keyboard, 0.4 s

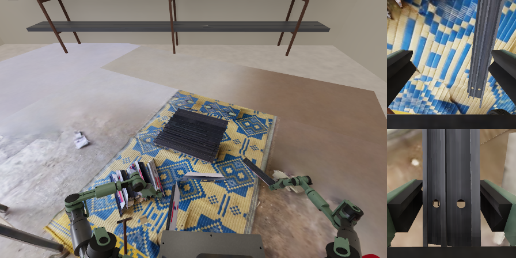R 661 1359 657, -2 92 38, 81 -21 55, 55. L -295 1236 495, 19 98 -1, 98 -19 -4, 74. Camera 1418, -1 72 70, 100 1 0

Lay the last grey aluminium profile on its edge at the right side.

R> a10 f2 s7 k1 x41
